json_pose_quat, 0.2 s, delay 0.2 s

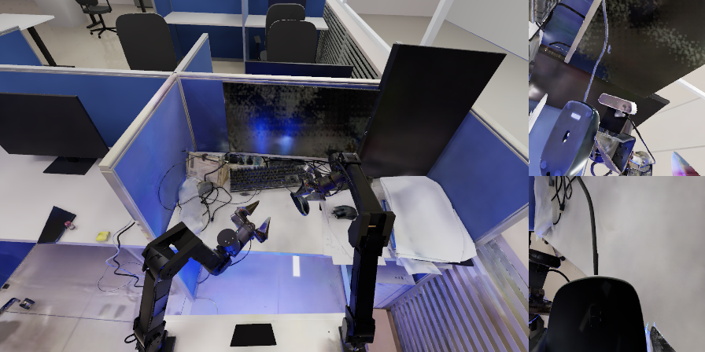R 435 -181 195, 3 71 -70, 21 -69 -69, 59. L 381 -32 173, 79 -60 13, 23 47 85, 87. Camera -120 -9 893, 69 -3 -72, -2 -100 3
{"right": {"position": [0.435, -0.181, 0.195], "rotation": [0.382, -0.918, -0.093, -0.055], "gripper": 0.059}, "left": {"position": [0.381, -0.032, 0.173], "rotation": [0.737, 0.493, 0.440, 0.139], "gripper": 0.087}}

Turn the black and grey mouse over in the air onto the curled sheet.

{"right": {"position": [0.418, -0.229, 0.185], "rotation": [0.297, -0.920, -0.240, -0.083], "gripper": 0.030}, "left": {"position": [0.381, -0.030, 0.173], "rotation": [0.735, 0.493, 0.443, 0.143], "gripper": 0.088}}
